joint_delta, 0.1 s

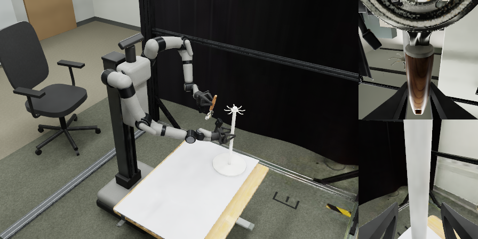R joints -7 -9 -27 -67 -1 -11 -18, 587 156 250, 69 72 -1, 72 -69 -1, 50. L joints -62 71 -114 -102 -128 64 -31, 402 241 352, 97 -26 0, 26 97 0, 24. Camera 1169 -1289 1393, -45 69 -56, 83 55 0

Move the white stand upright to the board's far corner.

R517539483441514516505501 L500500500500500500500476
